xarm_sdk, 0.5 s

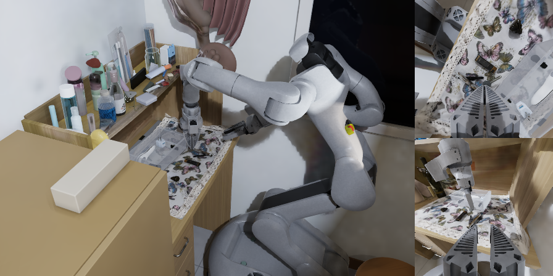R 346 -182 91, 82 21 -53, 25 -97 -1, 38. L 484 -81 56, 5 -9 -99, 87 50 0, 2. Camera -124 1236 1090, 31 -77 -56, -93 -37 0
right.set_servo_cartesian([346.1, -181.7, 91.3, -179.4, -58.2, 13.9])
right.set_gripper_position(266)
left.set_servo_cartesian([484.4, -81.0, 56.0, -180.0, 5.9, 120.0])
left.set_gripper_position(12)

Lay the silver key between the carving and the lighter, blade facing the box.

right.set_servo_cartesian([346.1, -181.6, 91.4, -179.5, -58.2, 13.9])
right.set_gripper_position(272)
left.set_servo_cartesian([476.1, -50.1, 57.6, -180.2, 5.5, 103.1])
left.set_gripper_position(0)
